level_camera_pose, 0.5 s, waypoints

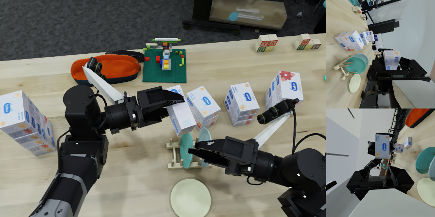R 73 515 197, -96 -12 26, -6 97 24, 84. L 26 502 297, 95 3 30, 8 -98 -18, 60. Camera 768, 0 87 49, 100 0 0
R518629299404488526494597524084 L506626324595503530508402482060

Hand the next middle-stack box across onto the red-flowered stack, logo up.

R518628298404487525493597524084 L507622322596501530508403477043
